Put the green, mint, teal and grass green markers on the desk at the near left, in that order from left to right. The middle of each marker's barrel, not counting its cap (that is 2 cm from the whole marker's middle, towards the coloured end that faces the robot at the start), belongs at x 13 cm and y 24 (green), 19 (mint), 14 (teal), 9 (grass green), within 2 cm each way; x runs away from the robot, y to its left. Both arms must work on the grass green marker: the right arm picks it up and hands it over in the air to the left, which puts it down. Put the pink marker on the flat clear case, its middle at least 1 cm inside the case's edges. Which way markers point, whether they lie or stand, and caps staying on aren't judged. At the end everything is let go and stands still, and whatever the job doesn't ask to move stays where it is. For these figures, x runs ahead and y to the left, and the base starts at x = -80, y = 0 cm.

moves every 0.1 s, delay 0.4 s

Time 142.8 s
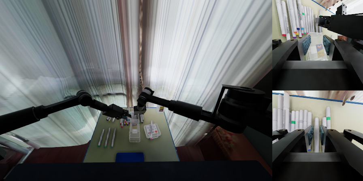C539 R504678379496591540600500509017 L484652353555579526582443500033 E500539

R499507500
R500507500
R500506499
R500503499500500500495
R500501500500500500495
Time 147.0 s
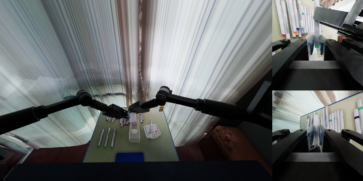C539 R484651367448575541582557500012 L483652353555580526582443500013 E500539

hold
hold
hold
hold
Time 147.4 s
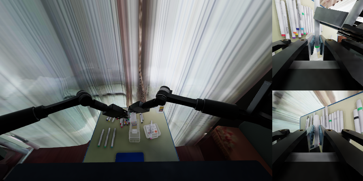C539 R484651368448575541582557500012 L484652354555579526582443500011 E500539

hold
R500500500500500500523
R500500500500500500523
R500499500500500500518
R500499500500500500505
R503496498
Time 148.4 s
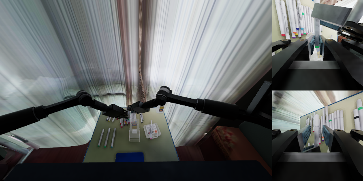C539 R484650367448575540582557500032 L484652353555579526582443500011 E500539

R551482493 L482506473500500516500
R550487497 L478507466501501520500
R545492500 L476508462501500522500
R530495499 L476509461501501523500
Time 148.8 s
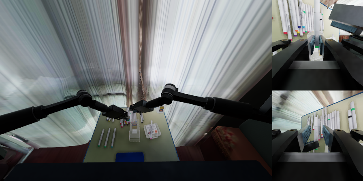C539 R491643362447575540582557501032 L482653350551582526585448501011 E500539

R518497501 L476510460500501523500
R508499500 L483520467500501517500
R502500500 L490531473500501512500
L496536482500500507500
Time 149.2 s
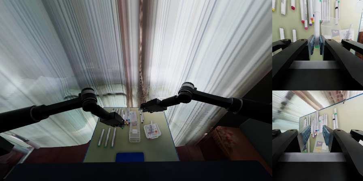C539 R508639360448575540582557501032 L473656337527593526596471502011 E500539

L501537489
L502535492
L502534494
L501523496
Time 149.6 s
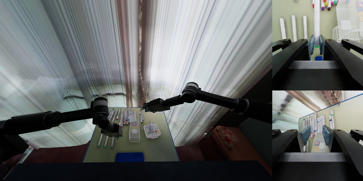C539 R513638361448575540582557500032 L465666322502596526600498500011 E500539

L500513498
L500506500500500500515
L500502500500500500515
L500500500500500500512
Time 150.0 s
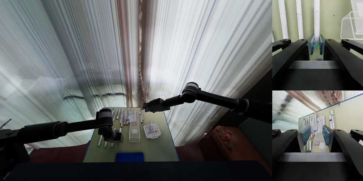C539 R513638361448575540582557500032 L465680319500597526600500500011 E500539

hold
hold
hold
L500494500
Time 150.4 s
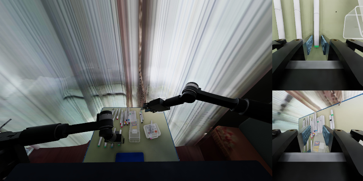C539 R513638361448575540582557500032 L465683319500597526600500500024 E500539

L500488500
L499475502
L498464504
L493463511
L490465516
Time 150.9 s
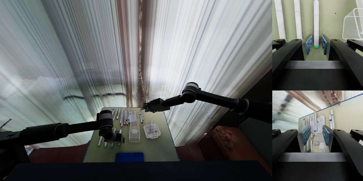C539 R513638361448575540582557500032 L466681320500596526600500500025 E500539

L491475514
L495486510
L497494505
L499498501
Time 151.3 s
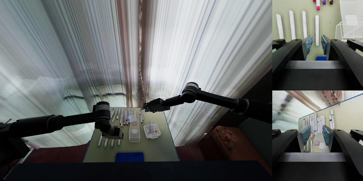C539 R513638361448575540582557500032 L464667322501596526600500500025 E500539

hold
hold
hold
hold
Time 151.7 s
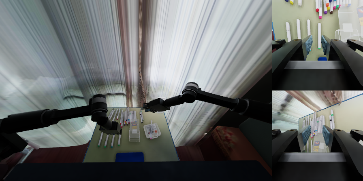C539 R513638361448575540582557500032 L462662326500596527600500500025 E500539

hold
hold
hold
hold
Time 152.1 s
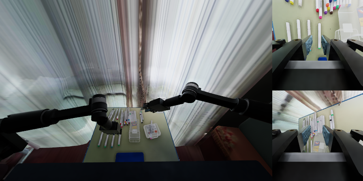C539 R513638361448575540582557500032 L462662326500596527600500500025 E500539

hold
hold
hold
hold
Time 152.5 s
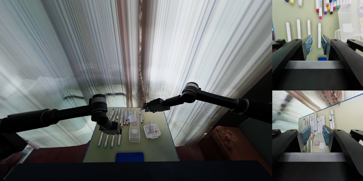C539 R513638361448575540582557500032 L462662326500596527600500500025 E500539

hold
hold
hold
hold
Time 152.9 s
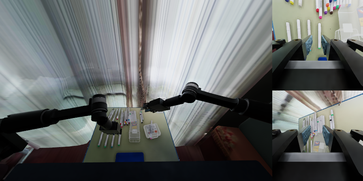C539 R513638361448575540582557500032 L462662326500596527600500500025 E500539

done
